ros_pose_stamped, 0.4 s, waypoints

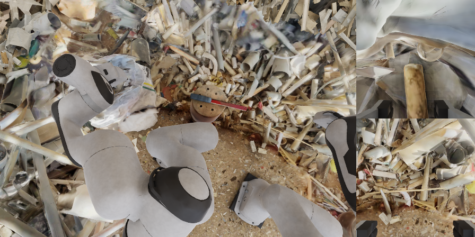R 325 -228 316, 0 -1 -100, 1 -100 1, 78. L 17 603 279, 11 1 -99, 85 -52 9, 44. Camera -45 218 1037, 15 9 -98, 53 -85 0
right_pose: {position: {x: 0.3248, y: -0.2276, z: 0.3159}, orientation: {x: 1.000, y: 0.004, z: -0.001, w: 0.007}}
right_gripper: {position: 0.0780}
left_pose: {position: {x: 0.0173, y: 0.6025, z: 0.2794}, orientation: {x: 0.869, y: 0.492, z: 0.050, w: 0.021}}
left_gripper: {position: 0.0436}

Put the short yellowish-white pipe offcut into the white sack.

left_pose: {position: {x: 0.0166, y: 0.6020, z: 0.2894}, orientation: {x: 0.869, y: 0.492, z: 0.050, w: 0.022}}
left_gripper: {position: 0.0780}
